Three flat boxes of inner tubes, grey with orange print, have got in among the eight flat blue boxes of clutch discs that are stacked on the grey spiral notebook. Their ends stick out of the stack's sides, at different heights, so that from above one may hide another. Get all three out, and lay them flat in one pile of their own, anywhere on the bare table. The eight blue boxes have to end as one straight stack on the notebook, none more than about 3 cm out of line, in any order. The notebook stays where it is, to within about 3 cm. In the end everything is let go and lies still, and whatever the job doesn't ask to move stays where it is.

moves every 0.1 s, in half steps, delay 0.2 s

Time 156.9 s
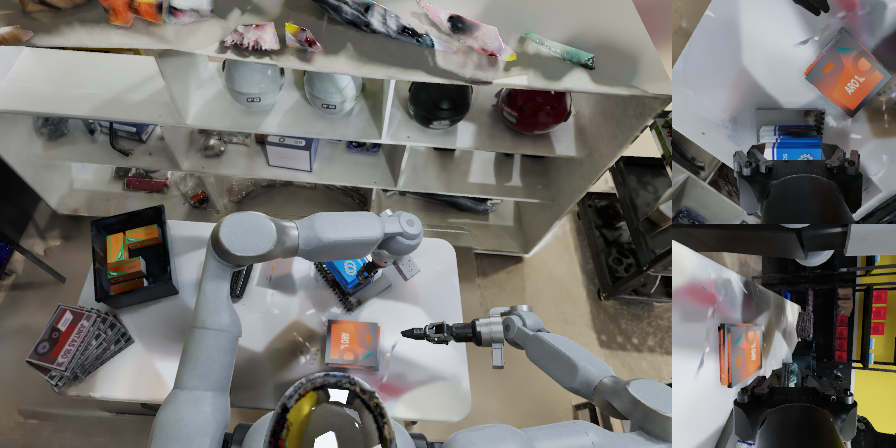C560 R549782331404528504472404499022e642696267 L533780373492599512420501440080e456673343

hold
hold
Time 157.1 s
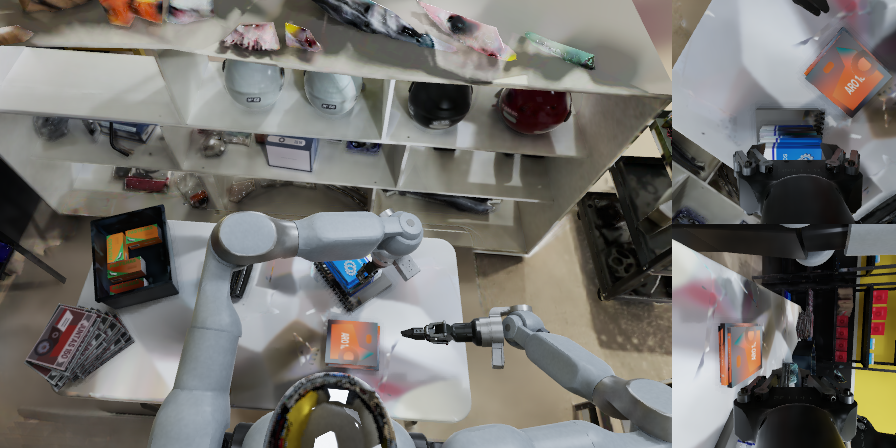C560 R549782331404528504471404499022e642696267 L533780373492599512420501440080e456673343

hold
hold
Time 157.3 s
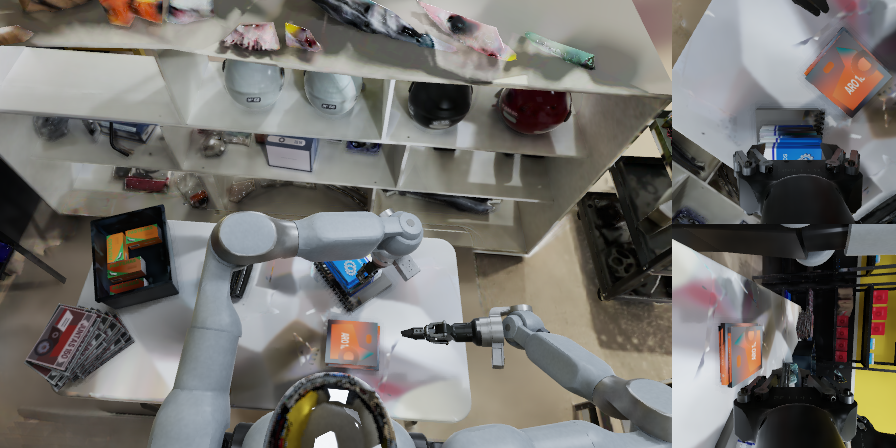C560 R549782331404529504471404499022e642696267 L533780373492599512420501440080e456673343

hold
hold
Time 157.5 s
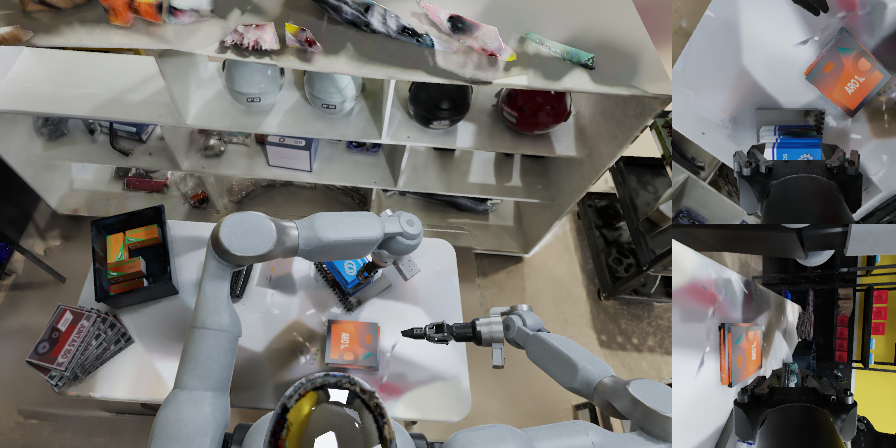C560 R549782331404529504471404499022e642696267 L533780373492599512420501440080e456673343

done
